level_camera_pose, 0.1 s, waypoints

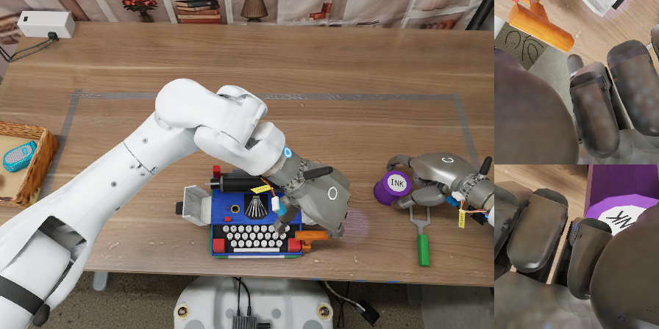R 332 732 298, -16 99 2, -5 1 -100, 73, tips -74 -122 231, -70 -210 232, -30 -138 134, -6 -138 134, 8 -149 123. L 100 630 185, -11 98 15, 99 11 0, 78, tips -77 121 222, -78 215 222, -35 150 122, -17 156 123, 5 158 114. Camera 778, -1 90 44, 100 1 0
R583683325484599502495501400073t500500500i500500500m500500500r500500500l500500500 L525658296489598515599511500078t500500500i500500500m500500500r500500500l500500500

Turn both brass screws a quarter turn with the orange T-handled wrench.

R583683325484599502495502400077i500501500 L529661295490598514599510500080i500499500
